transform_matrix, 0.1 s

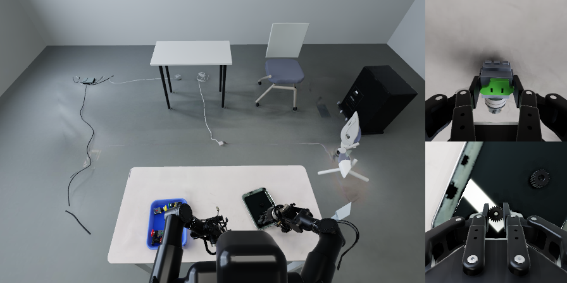R 408 -221 19, 26 27 -93, 72 -69 0, 21. L 297 32 23, 29 -12 -95, -17 97 -17, 45. Camera -44 71 1294, 62 1 -78, 2 -100 0
right matrix: 0.641 0.722 0.262 0.408 0.670 -0.692 0.267 -0.221 0.374 0.004 -0.927 0.019; gripper: 0.021
left matrix: -0.942 -0.171 0.288 0.297 -0.212 0.970 -0.118 0.032 -0.259 -0.173 -0.950 0.023; gripper: 0.045

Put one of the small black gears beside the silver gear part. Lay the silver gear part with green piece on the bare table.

right gripper: 0.001
left matrix: -0.944 -0.168 0.285 0.296 -0.209 0.971 -0.118 0.032 -0.257 -0.171 -0.951 0.021; gripper: 0.000
